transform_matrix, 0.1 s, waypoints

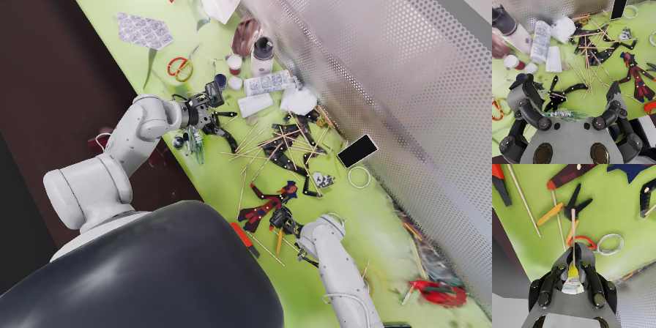R 350 -110 105, 0 1 -100, 98 22 0, 3. L 350 350 234, 77 -19 -60, -27 -96 -3, 121. Camera 199 7 1028, 14 21 -97, 82 -57 0
right matrix: -0.220 0.975 0.002 0.350 0.975 0.220 0.010 -0.110 0.009 0.005 -1.000 0.105; gripper: 0.003
left matrix: 0.575 -0.265 0.774 0.350 -0.186 -0.964 -0.192 0.350 0.797 -0.034 -0.603 0.234; gripper: 0.121

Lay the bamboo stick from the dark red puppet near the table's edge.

right matrix: -0.254 0.967 0.001 0.341 0.967 0.254 0.004 -0.133 0.004 0.002 -1.000 0.103; gripper: 0.000
